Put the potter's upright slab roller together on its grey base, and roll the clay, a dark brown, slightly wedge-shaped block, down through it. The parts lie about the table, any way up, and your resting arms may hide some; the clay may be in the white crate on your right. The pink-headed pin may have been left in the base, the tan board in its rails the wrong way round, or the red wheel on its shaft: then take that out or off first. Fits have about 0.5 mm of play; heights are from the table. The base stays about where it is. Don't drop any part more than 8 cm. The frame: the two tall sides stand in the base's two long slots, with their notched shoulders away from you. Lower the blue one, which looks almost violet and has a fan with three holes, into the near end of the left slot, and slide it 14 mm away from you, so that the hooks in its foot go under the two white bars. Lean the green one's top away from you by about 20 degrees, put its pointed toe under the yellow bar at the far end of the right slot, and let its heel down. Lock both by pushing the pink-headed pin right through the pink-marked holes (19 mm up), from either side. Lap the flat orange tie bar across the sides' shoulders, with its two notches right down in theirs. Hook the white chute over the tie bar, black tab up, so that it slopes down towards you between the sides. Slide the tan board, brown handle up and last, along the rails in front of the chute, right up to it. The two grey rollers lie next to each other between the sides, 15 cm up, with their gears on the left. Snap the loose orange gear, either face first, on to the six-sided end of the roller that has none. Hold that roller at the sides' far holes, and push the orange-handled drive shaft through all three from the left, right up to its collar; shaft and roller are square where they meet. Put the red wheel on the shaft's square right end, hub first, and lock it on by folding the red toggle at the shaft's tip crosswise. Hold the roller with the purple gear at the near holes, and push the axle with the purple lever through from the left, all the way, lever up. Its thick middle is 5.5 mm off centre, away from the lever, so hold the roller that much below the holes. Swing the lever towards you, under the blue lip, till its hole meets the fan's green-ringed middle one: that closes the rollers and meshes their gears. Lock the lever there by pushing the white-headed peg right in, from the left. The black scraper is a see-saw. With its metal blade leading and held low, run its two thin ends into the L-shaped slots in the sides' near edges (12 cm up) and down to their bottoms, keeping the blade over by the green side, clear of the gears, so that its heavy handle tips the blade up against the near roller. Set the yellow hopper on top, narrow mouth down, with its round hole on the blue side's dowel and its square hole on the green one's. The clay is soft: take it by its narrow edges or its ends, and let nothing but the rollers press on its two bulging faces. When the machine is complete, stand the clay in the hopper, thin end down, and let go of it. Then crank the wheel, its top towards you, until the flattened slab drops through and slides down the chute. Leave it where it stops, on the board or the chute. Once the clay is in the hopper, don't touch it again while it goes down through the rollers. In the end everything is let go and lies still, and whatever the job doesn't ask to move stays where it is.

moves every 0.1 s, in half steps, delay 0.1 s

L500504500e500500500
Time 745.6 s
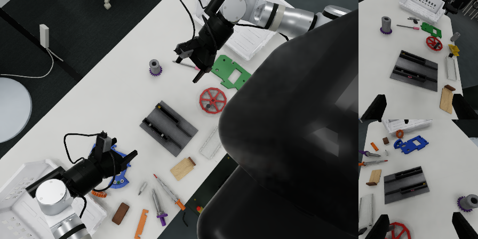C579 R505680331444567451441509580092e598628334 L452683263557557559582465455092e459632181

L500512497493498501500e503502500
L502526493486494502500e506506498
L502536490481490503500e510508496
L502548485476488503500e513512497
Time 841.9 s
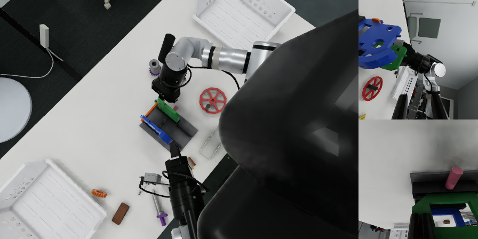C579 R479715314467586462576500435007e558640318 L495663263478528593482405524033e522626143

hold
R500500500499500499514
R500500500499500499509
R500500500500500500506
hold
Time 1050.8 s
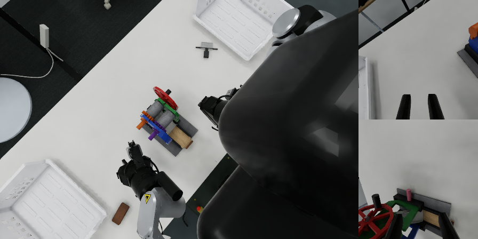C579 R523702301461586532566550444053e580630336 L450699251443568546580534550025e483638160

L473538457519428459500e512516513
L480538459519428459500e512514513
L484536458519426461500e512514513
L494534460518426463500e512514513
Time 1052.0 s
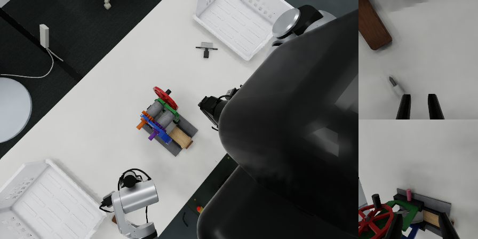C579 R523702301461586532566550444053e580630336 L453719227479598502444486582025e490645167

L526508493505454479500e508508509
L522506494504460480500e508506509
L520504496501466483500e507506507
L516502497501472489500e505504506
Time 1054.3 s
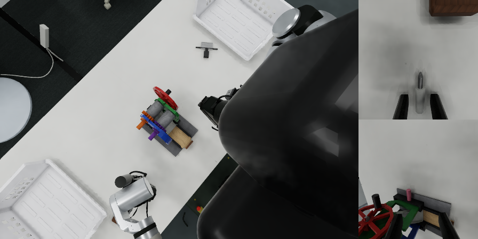C579 R523702301461586532566550444053e580630336 L461733225500600499414500550024e494649172

L497500503501502501483
L500500500500502500490
L500500500500500500490
L500500500500500500490
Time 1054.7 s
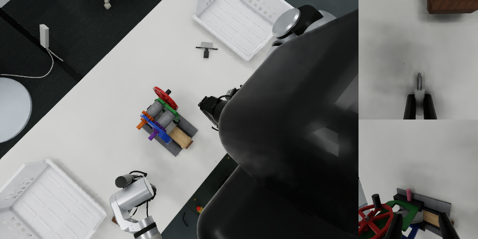C579 R523702301461586532566550444053e580630336 L461733225500600500414500551011e494649172

L500478500
L500456500
L497422500
L499396499
L497432500
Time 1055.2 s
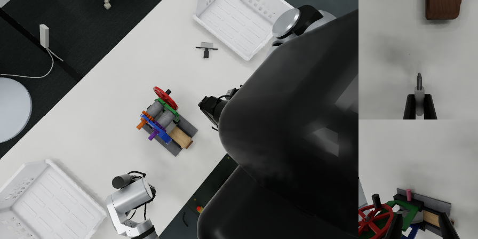C579 R523702301461586532566550444053e580630336 L462721225500600500414500551011e493648170

L497480500
hold
hold
hold
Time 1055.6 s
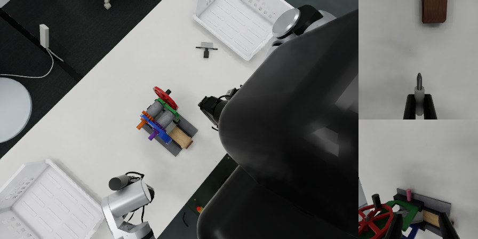C579 R523702301461586532566550444053e580630336 L461716225499600500414499551011e492647168

L499500499499502501490e500500500
L496504496496510504490e497500500
L492506491492524509490e497500500
L488508489488534516490e496500501
L485510489483544520490e493498501
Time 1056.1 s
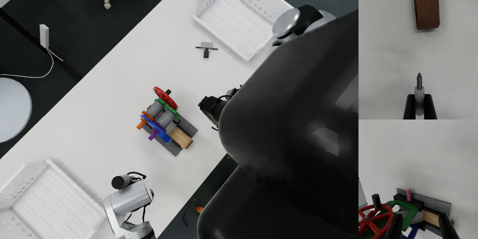C579 R523702301461586532566550444053e580630336 L460717223494600496420498561011e492646168

L484508491479554521490e491498502
L479504492476560524490e491498502
L478500493473568527490e493498501
L476496497469574528490e492498499
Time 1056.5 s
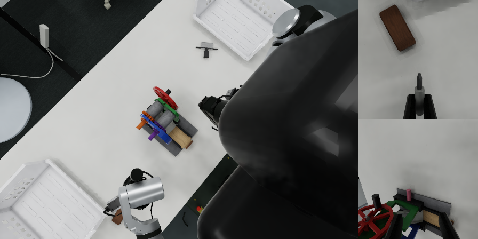C579 R523702301461586532566550444053e580630336 L456718221473595486452499588011e490646168

L476488506467578529490e490498501
L478482514464580532490e489496499
L483474520461582532490e489496499
L488468529460582533490e490496498
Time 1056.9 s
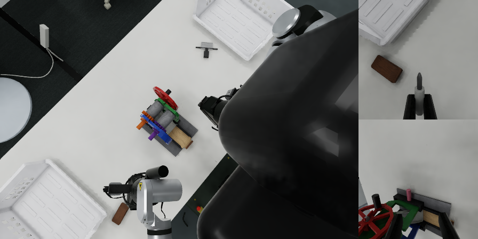C579 R523702301461586532566550444053e580630336 L450715222444582487506520598011e489645168

L495464537460580536490e490496498
L506460543459578539490e490496498
L514458546461576537490e492494497
L526456547462570536490e490494495
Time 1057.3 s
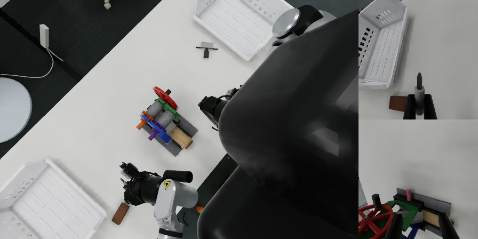C579 R523702301461586532566550444053e580630336 L449706229421561504546555570011e487644167

L533456546467564538490e492494497
L539456543469560538490e492494497
L542460538472554535490e492494497
L543464534477546531490e492496497
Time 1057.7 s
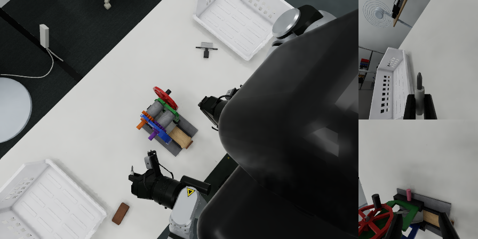C579 R523702301461586532566550444053e580630336 L456697238414542530550582529011e486643166

L541468528481538527490e494496500
L536474522486530523490e496498498
L527482516491522516490e497498500
L518490511495514510490e497500500
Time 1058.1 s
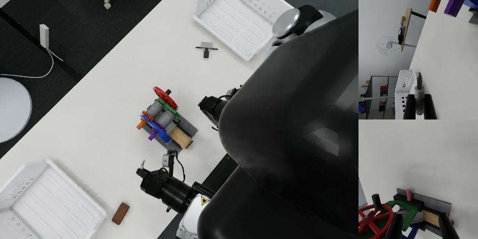C579 R523702301461586532566550444053e580630336 L463691243417531546538592506011e485642165

L508496506498506504490e499500501
L503498503
hold
hold
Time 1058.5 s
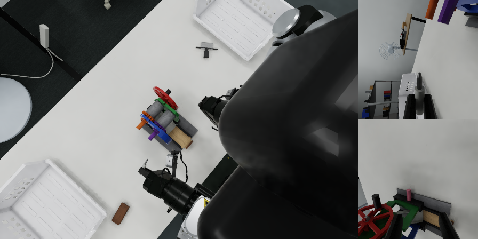C579 R523702301461586532566550444053e580630336 L465690243418530549536593503011e484643166

hold
L511502525497508508490e499510517
L531506574487526525490e498528552
L550506613485538537490e499538581
L546500600491534532490e498530574
L524496551496516514490e498512537
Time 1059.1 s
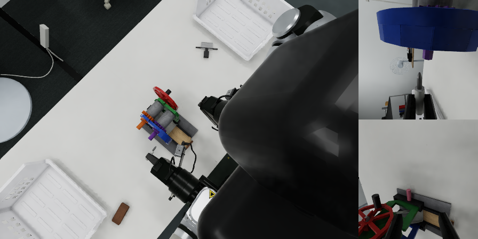C579 R523702301461586532566550444053e580630336 L471691258423520561517598490011e484647174

L506498513
hold
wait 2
L504500504
L505500506
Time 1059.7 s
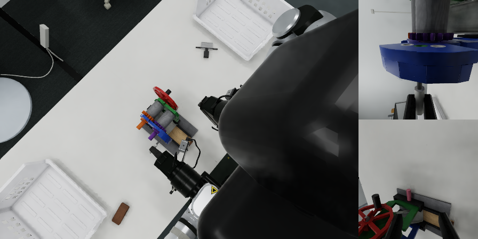C579 R523702301461586532566550444053e580630336 L473690262426517564513598488011e484648178

L507500507
L507502507
L504500504
L504500504
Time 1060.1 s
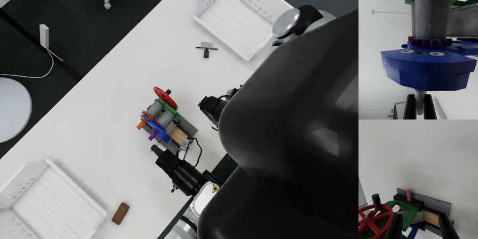C579 R523702301461586532566550444053e580630336 L474691263426517565513598488011e485649179

L505500506
L505500506
L505500506
L504500504
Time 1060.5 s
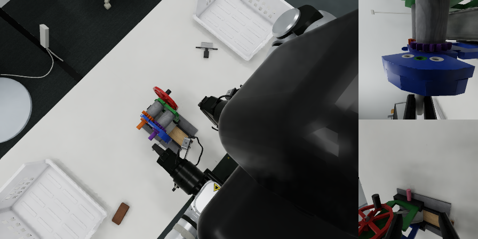C579 R523702301461586532566550444053e580630336 L475691264426517565513598488011e486649180

L504500504
L505500506
L507500507
L505500506
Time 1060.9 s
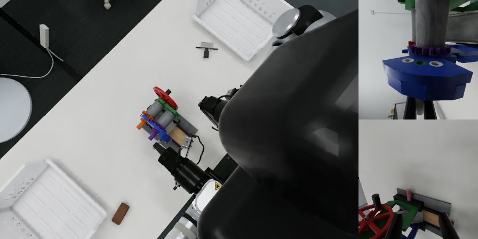C579 R523702301461586532566550444053e580630336 L476691265426517565513598488011e486650181

L504500504
L504500504
L505500506
L507500507
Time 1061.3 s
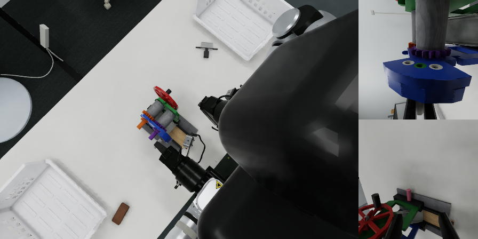C579 R523702301461586532566550444053e580630336 L477691266425517564513598488011e487650182

L507500507
L505500509
L505500509
L508500509
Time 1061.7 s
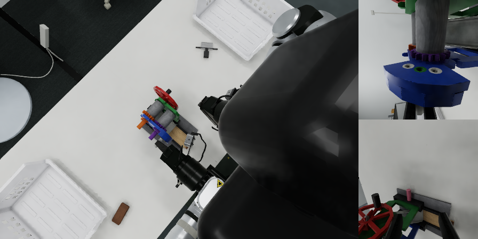C579 R523702301461586532566550444053e580630336 L478691267425517564513598488011e488651183

L508500509
L500500500
L500500500
hold
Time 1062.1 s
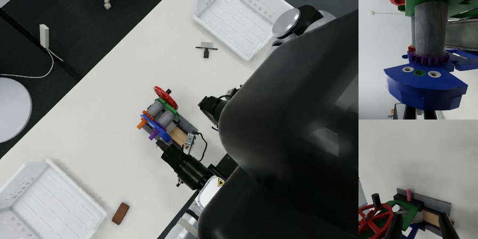C579 R523702301461586532566550444053e580630336 L478691267425517564513598488011e488651183

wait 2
L503498503
L504494507
L504496504
L504498502
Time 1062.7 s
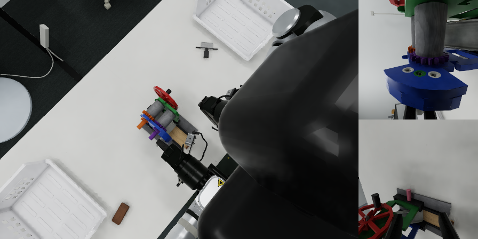C579 R523702301461586532566550444053e580630336 L479691268425518564513598488011e488651183

L503500500
L503500500
L501502501
L500502503
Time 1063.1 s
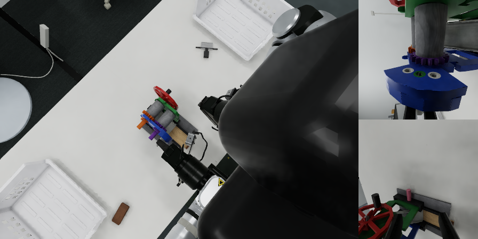C579 R523702301461586532566550444053e580630336 L479691268425517564513598488011e489651183

L500500503
L498500504
L497498503
L499496501
L500498503
L501500501
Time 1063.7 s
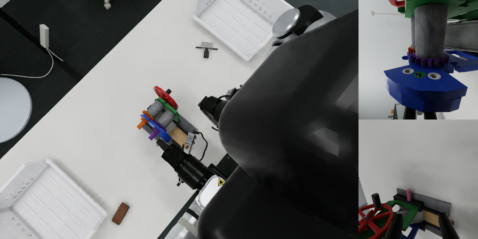C579 R523702301461586532566550444053e580630336 L479691268426518564513598488011e489651183

hold
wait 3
L503498503
L505498506
L504498504
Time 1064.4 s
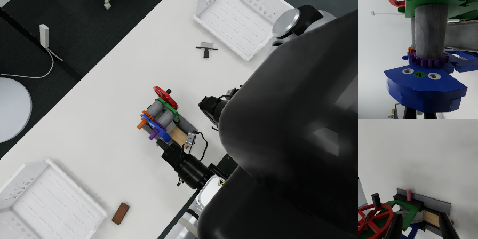C579 R523702301461586532566550444053e580630336 L479691268425517564513598488011e489651184

L502500506
L502500506
L502498506
L504498504
L504498504
L502498506
L502500506
L502498506
L504498504501502499514
L504498504501502499509
L501498504500500500506
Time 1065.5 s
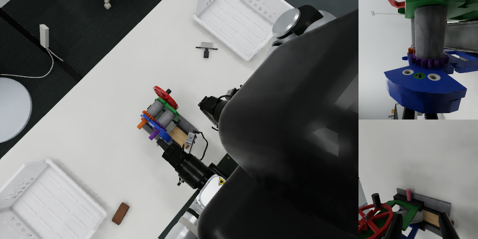C579 R523702301461586532566550444053e580630336 L479691269426517564513598488017e489651184

hold
hold
hold
L505500493
L509498489
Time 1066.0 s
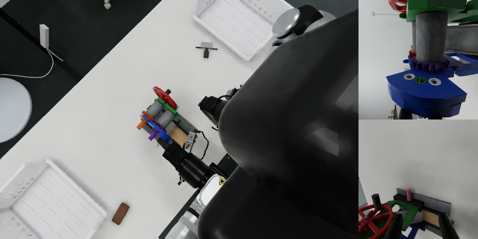C579 R523702301461586532566550444053e580630336 L480690269425517564513599488020e489651184

L515498487
L515498487
L513500488
L512500489
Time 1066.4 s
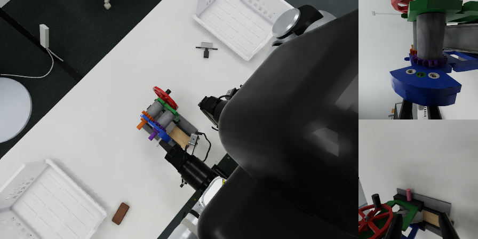C579 R523702301461586532566550444053e580630336 L482690267425517564513599489020e490651183

L509500492
L509500492
L509498492e514500485
L509500492e515500484
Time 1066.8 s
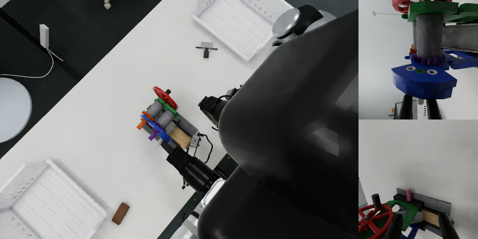C579 R523702301461586532566550444053e580630336 L483689266425517564512599488020e491651182

L507502493
L509500495
L507498493
L507498493
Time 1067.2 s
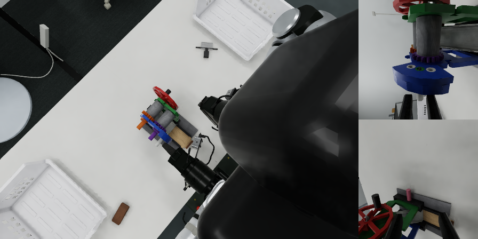C579 R523702301461586532566550444053e580630336 L485689264425517564513599488020e493651180

L509500492
L509500492
L509500492
L507500493
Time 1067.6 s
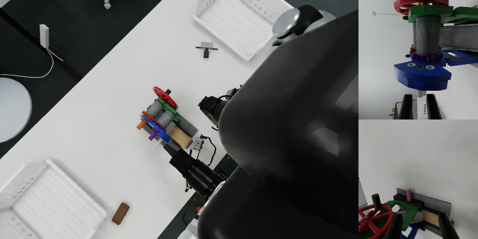C579 R523702301461586532566550444053e580630336 L486689263425517564513599488020e494651179

L507500493e513498488
L506500495e513498488
L503500497
hold
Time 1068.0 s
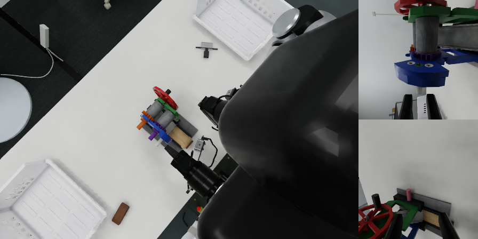C579 R523702301461586532566550444053e580630336 L487689262425517564513599488020e495651178

hold
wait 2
R494502505503500500500e499502499
R482506519508496501500e499506496
R464514538517494501500e498512489
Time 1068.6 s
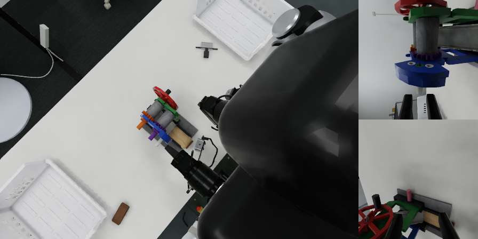C579 R522702302461586533566551445053e580630335 L487689262425517564513598488020e495651178

R453520558525494502500e495520483
R446524575531494499500e494524478
R448526589537494494500e495528473
R454528602539496490500e495530470
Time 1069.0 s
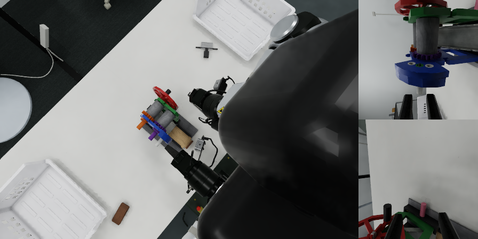C579 R512706316459578548570560461053e579634332 L487689262425517564513598488020e495651178

R470530607539498484500e495530467
R488530613540498475500e496530466
R506532609537500470500e495530464
R525534603533504468500e496528466
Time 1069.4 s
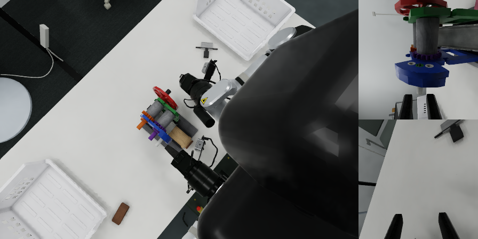C579 R507711339468565568580558482053e578639326 L487689262425517564513598488020e495651178

R540534590528504465500e498524467
R547532574522504464500e499520472
R548528557515504468500e499516474
R540522539508504476500e501512480
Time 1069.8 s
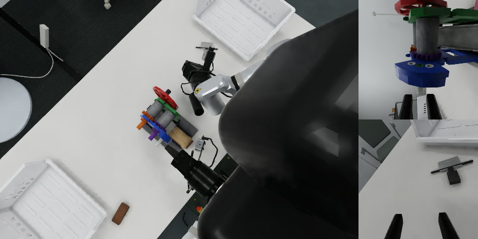C579 R515717358484557581592538491053e578644320 L487689262425517564513598488020e495651178

R527514521505502488500e501508489
R511508506e500504494
hold
hold
